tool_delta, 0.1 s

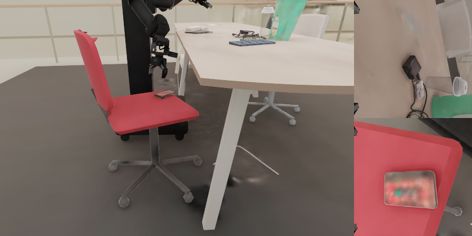R -123 368 1377, -16 98 -14, 68 1 -73, 106. L 302 -3 2335, 76 58 -29, -37 1 -93, 107. Camera 202, 0 41 91, 100 1 0

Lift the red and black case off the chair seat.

R522509531501501502501
